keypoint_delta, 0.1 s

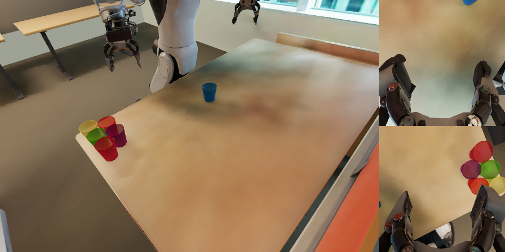R -242 299 641, 9 89 -45, -97 -2 -24, 90. L 239 304 1039, -18 86 -47, -95 -1 33, 91. Camera 616, -6 67 74, 100 8 0

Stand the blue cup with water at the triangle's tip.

R500500500504500501495500499 L505492508498501497508500499
